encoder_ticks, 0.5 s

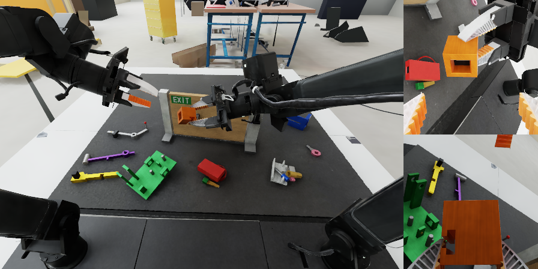R joints 36 84 47 7 -50 -61, 263 26 225, 9 95 -31, 81 11 58, 34. L joints -2 70 64 -58 58 5, 244 128 284, 17 -86 -48, -47 -50 73, 60. Camera -123 -2 487, 76 2 -65, 2 -100 0
2454,3003,2584,2124,1480,1352,34,2025,2850,2775,1388,2708,2110,60

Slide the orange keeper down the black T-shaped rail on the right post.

2460,3005,2591,2140,1460,1354,18,2025,2850,2775,1388,2708,2110,60
